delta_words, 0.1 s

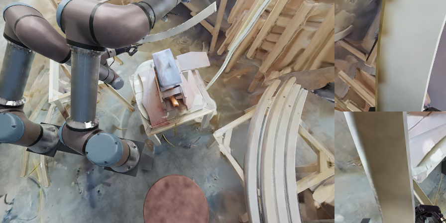R -207 677 786, -52 82 -25, -31 -45 -84, 60. L -248 706 782, 78 25 58, -10 -85 51, 41. Camera 1264, -9 92 38, 99 10 0

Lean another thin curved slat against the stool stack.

R left 14 down 20 near 6 close 8 L right 0 tipaway 0 close 39
